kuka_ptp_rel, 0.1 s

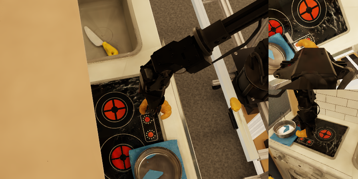R joints 6 -1 36 2 53 30, 247 27 86, 1 1 -100, -42 -91 -2, 30. Camera 333 262 700, -7 -40 -91, -99 17 0

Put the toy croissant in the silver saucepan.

PTP_REL {A1 3.54, A2 1.02, A3 -1.18, A4 -0.10, A5 0.11, A6 3.38}
GRIP(0.0)
